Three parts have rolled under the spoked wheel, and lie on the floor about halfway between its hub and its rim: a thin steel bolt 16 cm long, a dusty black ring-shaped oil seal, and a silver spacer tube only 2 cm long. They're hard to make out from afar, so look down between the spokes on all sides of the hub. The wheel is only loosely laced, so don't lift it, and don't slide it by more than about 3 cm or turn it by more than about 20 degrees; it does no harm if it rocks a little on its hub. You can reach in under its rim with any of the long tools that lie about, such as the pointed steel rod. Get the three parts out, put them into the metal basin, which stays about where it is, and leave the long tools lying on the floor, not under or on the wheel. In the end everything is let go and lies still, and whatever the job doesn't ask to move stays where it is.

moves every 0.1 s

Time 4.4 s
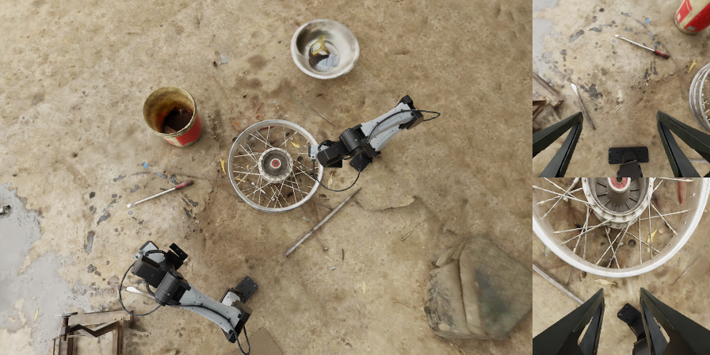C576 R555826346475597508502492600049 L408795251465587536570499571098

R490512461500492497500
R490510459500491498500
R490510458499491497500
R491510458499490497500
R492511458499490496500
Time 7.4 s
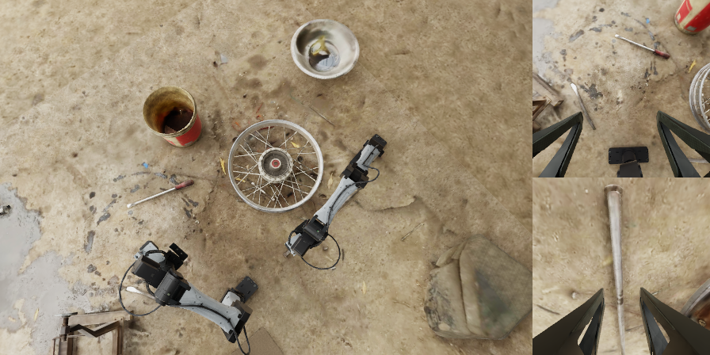C576 R538860272496600497438500579049 L408795251465587536570499571098

R506512500502498497500
R506508500501498498500
R507508501502498497500
R507508502503498497500
R508506503503498497500
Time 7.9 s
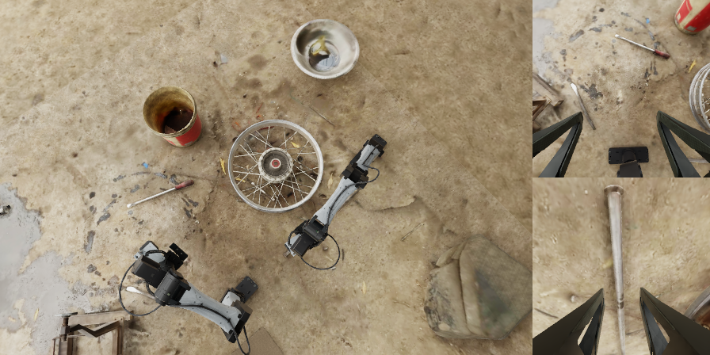C576 R538861271496600496438500578049 L408795251465587536570499571098

R508506503503498497500
R508506503503498497500
R507506503503498497500
R507506503503499497500
R505504503
R502500502
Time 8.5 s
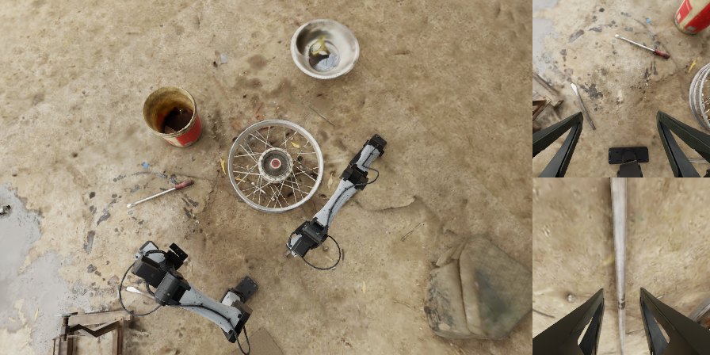C576 R540864272499600499437500577049 L408795251465587536570499571098

R500497500
R499497499
R499497499
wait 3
R500505499
R500511498
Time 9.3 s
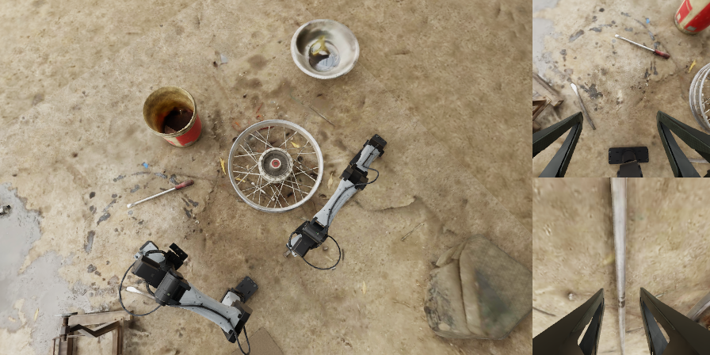C576 R540863272499600499437500577049 L408795251465587536570499571098

R500513498
R501517498
R501519499
R500520499
R499519498
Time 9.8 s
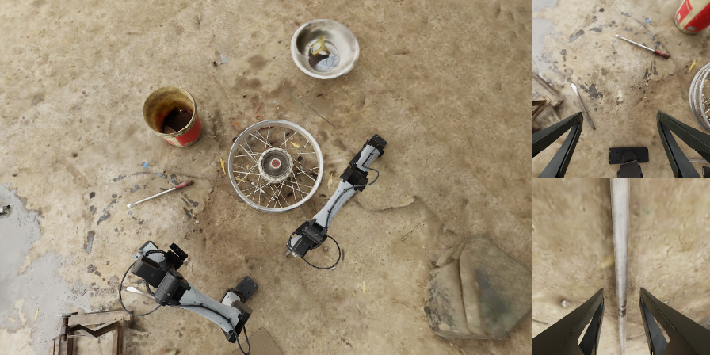C576 R540868272499600499437500577049 L408795251465587536570499571098

R498518497
R499519497
R499518499
R499516499
R500514499500500501460
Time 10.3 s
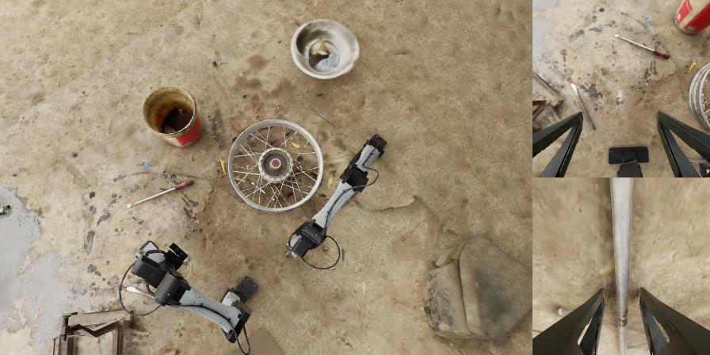C576 R540870272499600498437501577039 L408795251465587536570499571098

R500513500500500500460
R500511502501500500471
R501510502501501500487
R501511502501501500487
R501510502501501500487
R501511502
R501510502
R501510502
R501510502
R500500500500500500490
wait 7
R500488500
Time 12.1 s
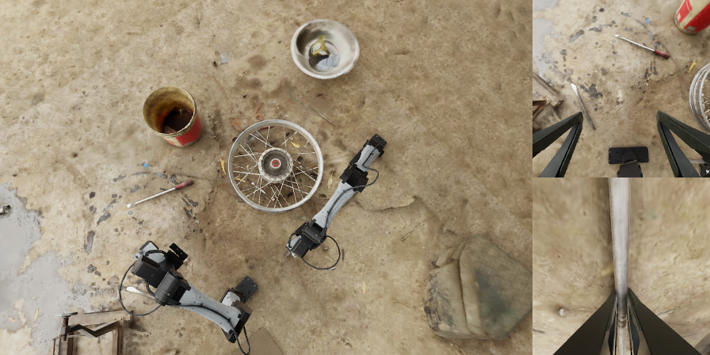C576 R540870271498600498436501577014 L408795251465587536570499571098

R501475500
R505463497500497500490
R511453496500494500490
R525459494502487499490
R537471492504480498490
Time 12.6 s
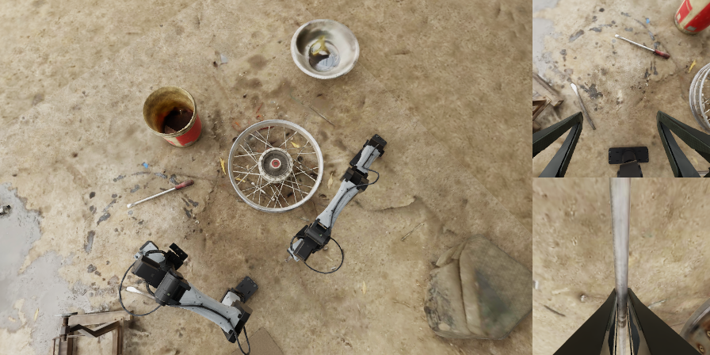C576 R541860266495600493431502573014 L408795251465587536570499571098

R545485492505476497490
R546489491504474498490
R543491490502474499490
R540489490501474500490
R537482488499474501490
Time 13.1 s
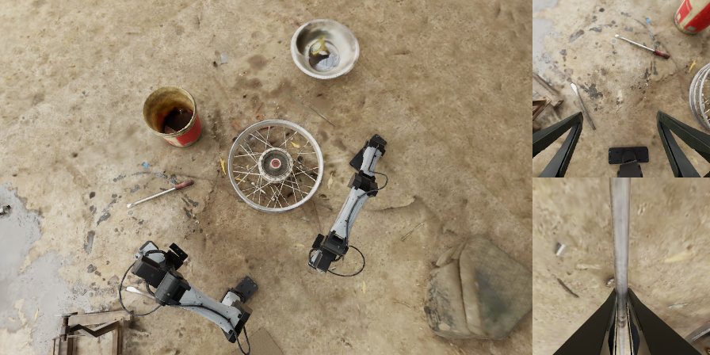C576 R559863260500600499412500547014 L408795251465587536570499571098

R536477485497473502490
R537476486496473501490
R538476487496473501490
R539476489496473501490
R539474489496473501490
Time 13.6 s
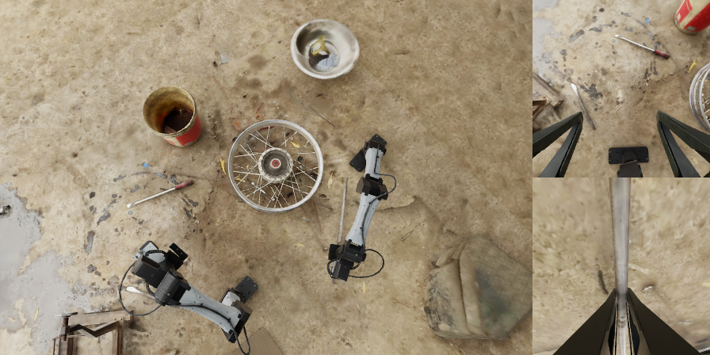C576 R575864253501600499401501516014 L408795251465587536570499571098

R539472489495473501490
R539471489495473501490
R538471490495473501490
R537471491495473501490
R535471492495473501490
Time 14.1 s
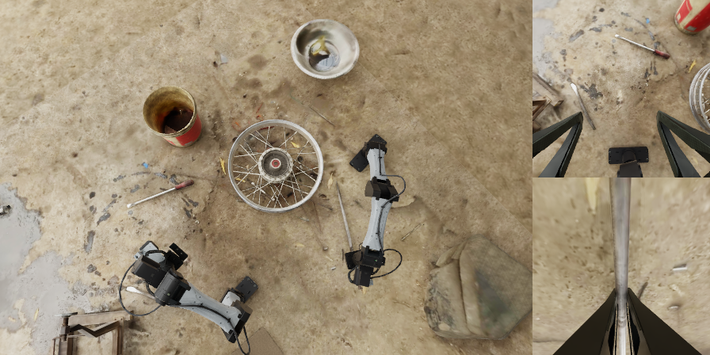C576 R592864248504600498402503482014 L408795251465587536570499571098

R534471492495473501490
R531471493495473501490
R529473494495472501490
R525477499497472500490
R521480502498472500490
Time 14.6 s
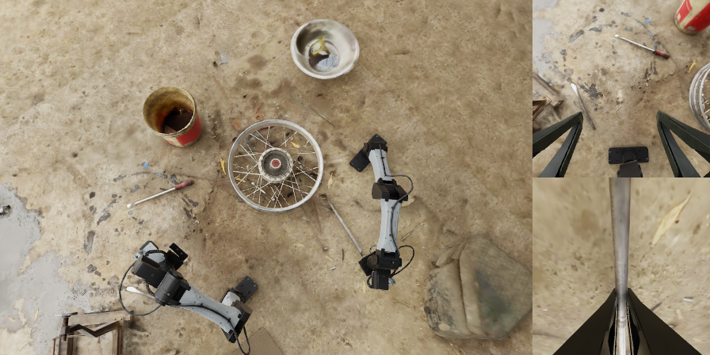C576 R606862244506600496413503450014 L408795251465587536570499571098

R514481503498472500490
R509483505498472501490
R502491506498475501490
R497498507498478501490
R495500507498483501490
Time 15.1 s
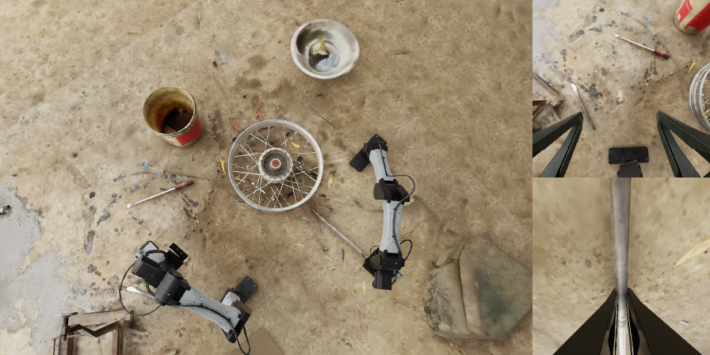C576 R610866246509600500432506427014 L408795251465587536570499571098

R494495502496488501505
R494488496493493502500
R494485493492495502500
R495486491491496502500
R495489490492496501500
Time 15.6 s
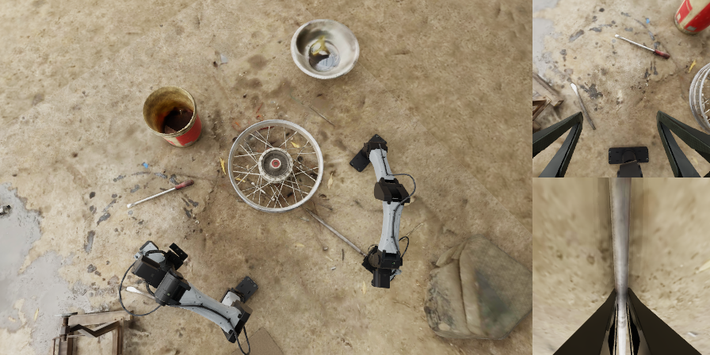C576 R610869249508600502436507423015 L408795251465587536570499571098

R495492490492496501500
R494495490493496501500
R495495492493496501500
R495495492494496501500
R495494492494496501500
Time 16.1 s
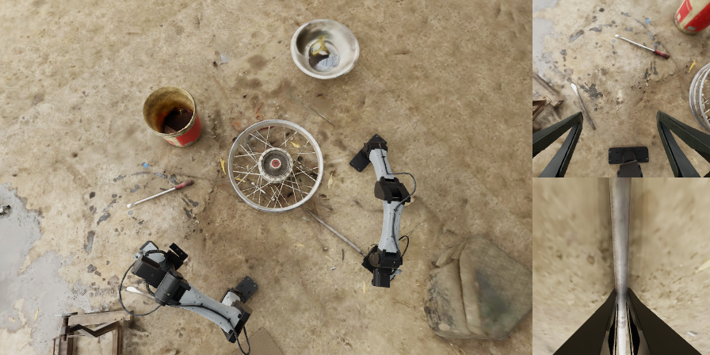C576 R610869249508600501436506423015 L408795251465587536570499571098

R495494492494496501500
R495494492494496501500
R495494492494496501500
R496494492494496501500
R496495492495497501500
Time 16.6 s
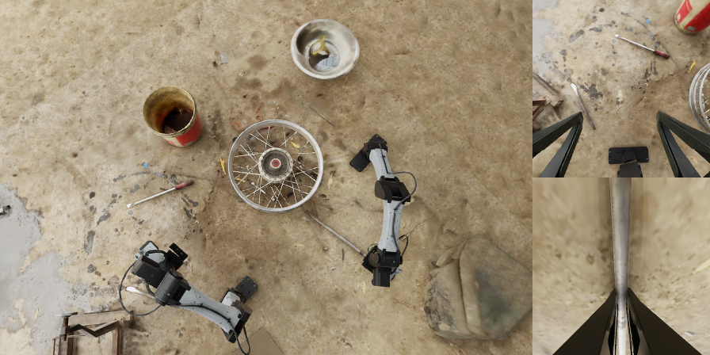C576 R609869248508600499438504422015 L408795251465587536570499571098

R496495493496498501500
R497495495
R498495497
R499495499
R500495500
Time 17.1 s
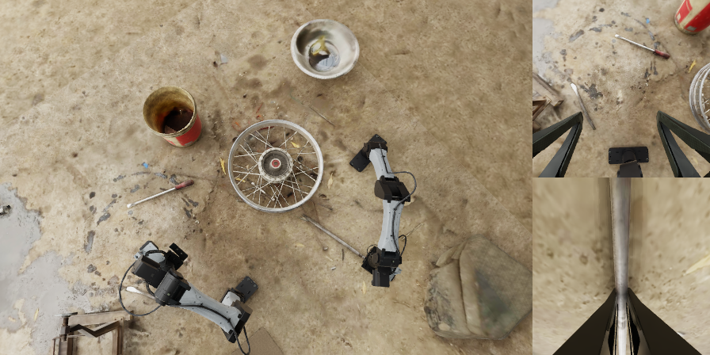C576 R608869247507600496440501420015 L408795251465587536570499571098

R501495501
R501495501
R501496501
R501496501
R501496500
R501496500
R501496501
R501496501
R501496501
R501496501
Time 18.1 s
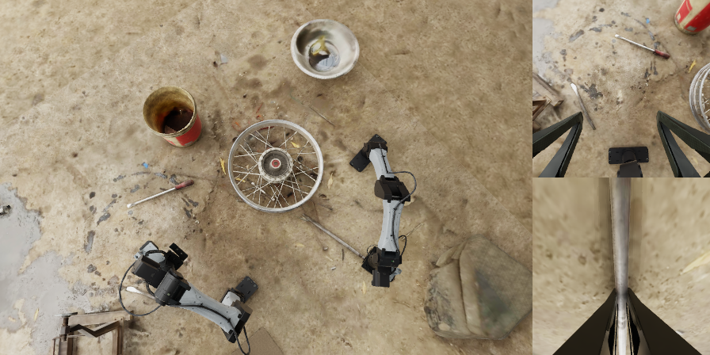C576 R608869246507600495439501420015 L408795251465587536570499571098

R501497501
R501498501
R500499502
R500499502
R500500503
R500500502
R488500511
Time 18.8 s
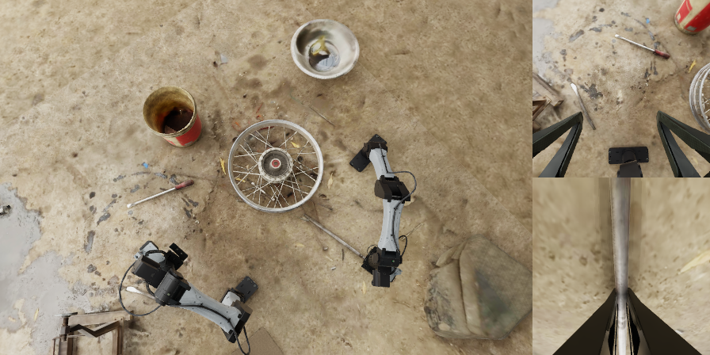C576 R608868246508600495439501421015 L408795251465587536570499571098

R476501520
R465502528
R457504529
R459506524
R463507522499497503500
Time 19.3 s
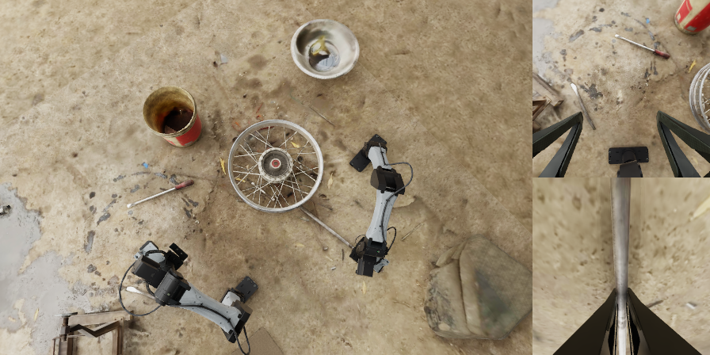C576 R596866257510599496436503423015 L408795251465587536570499571098

R465508523499496502500
R467507522500495502500
R465507524500496502500
R463507525500496503500
R466508526500496503500
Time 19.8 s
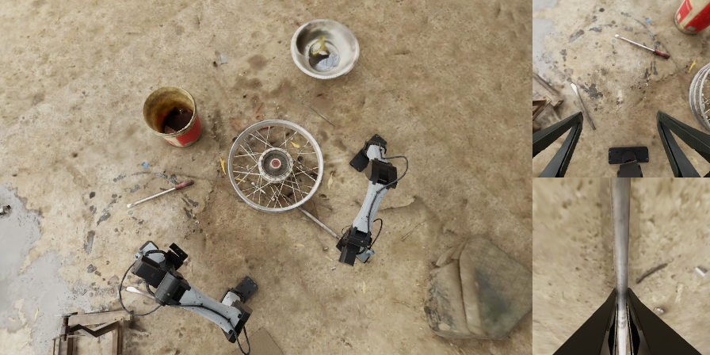C576 R583866266510599495436503424015 L408795251465587536570499571098

R465508526501495503500
R464508526500495503500
R465509525501495503500
R465509527501495503500
R464509528501495503500
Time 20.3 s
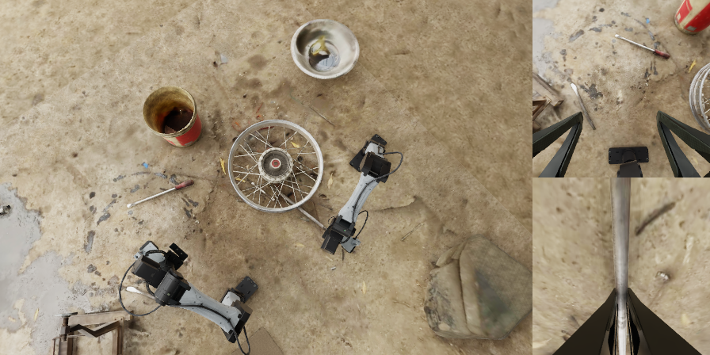C576 R569866276509599494436502423015 L408795251465587536570499571098

R467509527501495503500
R465509528501495502500
R464509528502495502500
R466509528502496502500
R467510528502496502500
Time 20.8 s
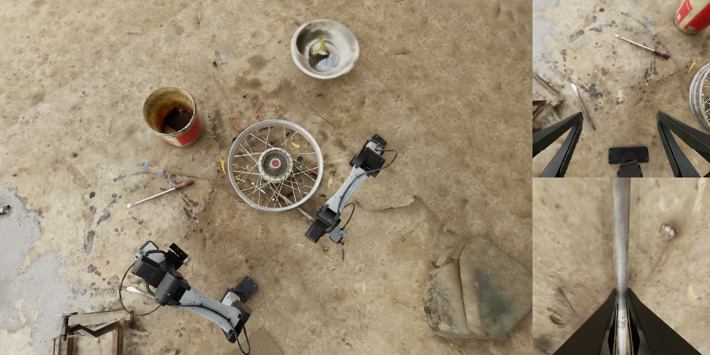C576 R557866285509599493436500423015 L408795251465587536570499571098

R469510527503496502500
R480510520503494502500
R489510515503492502500
R497510512504489502500
R501510511503486502500
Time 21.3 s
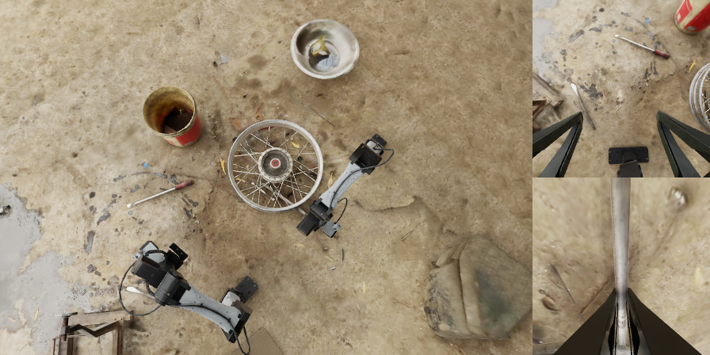C576 R552866290509599494439501420015 L408795251465587536570499571098

R504510514503482502500
R507509516502479502500
R505508510501479502500
R502507503500480502500
R498507491500483503500
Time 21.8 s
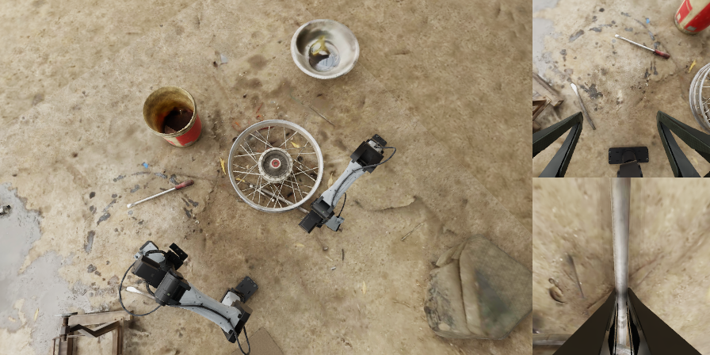C576 R554867295510599498453503412015 L408795251465587536570499571098

R496507482499485503500
R494507477499486503500
R494509473499485503500
R497514473499484502500
R500517475500485501500
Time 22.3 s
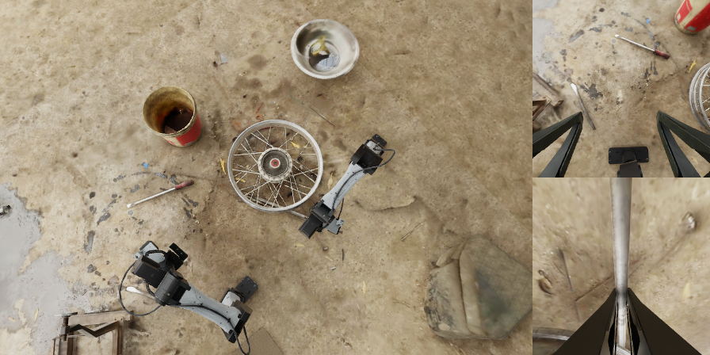C576 R552864289508600497461501408015 L408795251465587536570499571098

R501517473501486499500
R501517469501486499500
R502517465500486499500
R504518463499486499500
R506519466500487499500
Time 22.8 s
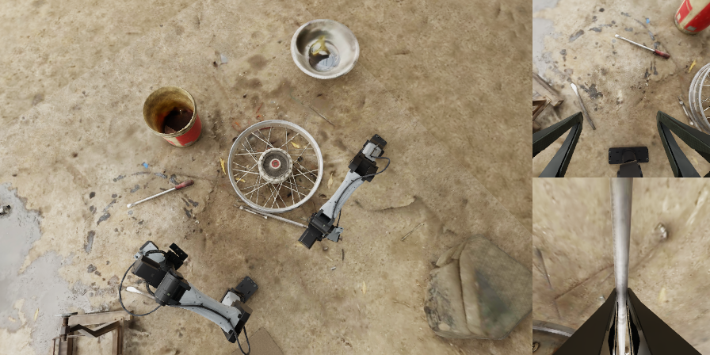C576 R550863279507600497468500405014 L408795251465587536570499571098

R507521467501488498500
R507523475502490497500
R507525483504492497500
R506525489505493497500
R506524491505493497500
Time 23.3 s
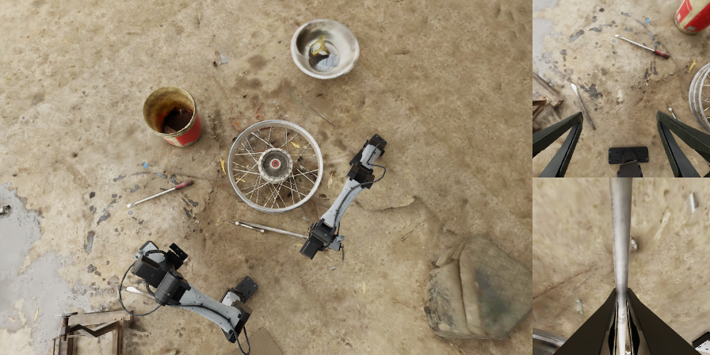C576 R550862269506600495474497403014 L408795251465587536570499571098

R521525488505497497500
R536525486504501497500
R544525485504504497500
R548523482504506497500
R549516478502508496500
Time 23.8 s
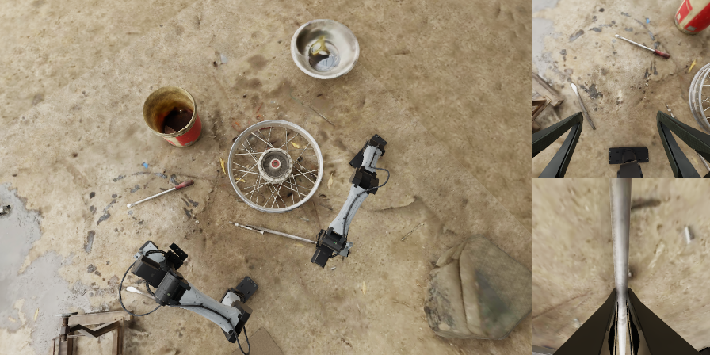C576 R560866264506600499472501404014 L408795251465587536570499571098

R547511476500509496500
R545512475500509497500
R543512474500510498500
R541512474500511498500
R541514474498511500500
